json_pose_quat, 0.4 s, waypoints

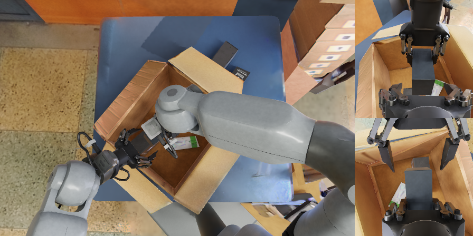R 467 -140 365, 9 11 -99, 99 -10 8, 45. L 468 -76 394, -1 -63 -78, -100 7 -5, 89. Camera 357 -101 1138, 13 -12 -98, -68 -74 0
{"right": {"position": [0.467, -0.140, 0.365], "rotation": [0.011, -0.738, -0.671, -0.073], "gripper": 0.045}, "left": {"position": [0.468, -0.076, 0.394], "rotation": [0.230, 0.638, -0.694, 0.244], "gripper": 0.089}}

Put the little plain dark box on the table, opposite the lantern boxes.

{"right": {"rotation": [0.010, -0.737, -0.672, -0.073], "gripper": 0.000}, "left": {"position": [0.467, -0.094, 0.373], "rotation": [0.230, 0.637, -0.693, 0.246]}}
